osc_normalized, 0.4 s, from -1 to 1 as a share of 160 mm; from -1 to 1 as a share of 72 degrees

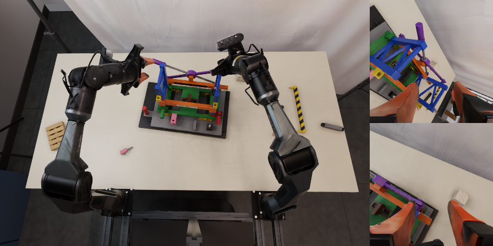R 474 -129 292, 60 15 -79, 36 -93 10, 45. L 403 144 366, 56 -50 -66, 52 -41 75, 43. Camera 2 -3 980, 33 3 -94, 2 -100 -3

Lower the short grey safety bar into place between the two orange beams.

[-0.007, -0.560, -0.296, -0.198, 0.103, 0.047, 0.12, -0.307, -0.202, 0.304, -0.148, -0.142, -0.220, 0.13]
